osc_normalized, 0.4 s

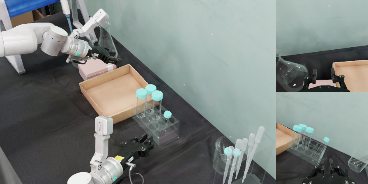R 593 -253 105, 96 25 -10, 27 -90 33, 13. L 762 152 68, 82 -11 -56, -14 -99 0, 39. Camera 80 -895 1035, 44 59 -67, 80 -60 0

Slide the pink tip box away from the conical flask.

[0.000, 0.000, 0.000, 0.000, 0.000, 0.000, 1.00, -0.054, 0.002, -0.041, 0.000, 0.000, 0.000, -0.08]
